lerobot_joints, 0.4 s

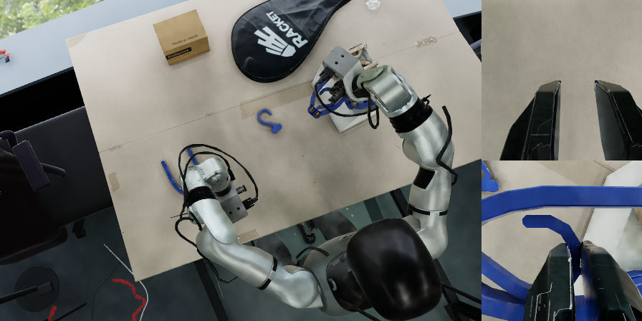R joints -122 -43 79 47 73 88 30, 375 -123 212, 36 17 -92, 45 -89 1, 6. L joints -105 60 -129 38 -34 -85 -78, 216 201 72, -43 -4 -90, -13 99 2, 18. Camera 172 190 942, 17 -7 -98, -36 -93 0
{"right_j1.pos": -122.2, "right_j2.pos": -43.4, "right_j3.pos": 78.9, "right_j4.pos": 46.6, "right_j5.pos": 72.7, "right_j6.pos": 88.4, "right_j7.pos": 29.9, "right_grip.pos": 7, "left_j1.pos": -105.1, "left_j2.pos": 59.6, "left_j3.pos": -129.2, "left_j4.pos": 37.8, "left_j5.pos": -34.2, "left_j6.pos": -84.8, "left_j7.pos": -77.8, "left_grip.pos": 22}

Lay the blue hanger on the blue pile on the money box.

{"right_j1.pos": -122.6, "right_j2.pos": -53.6, "right_j3.pos": 82.3, "right_j4.pos": 44.8, "right_j5.pos": 82.7, "right_j6.pos": 89.2, "right_j7.pos": 20.6, "right_grip.pos": 0, "left_j1.pos": -105.1, "left_j2.pos": 59.6, "left_j3.pos": -129.2, "left_j4.pos": 37.8, "left_j5.pos": -34.2, "left_j6.pos": -84.8, "left_j7.pos": -77.8, "left_grip.pos": 21}
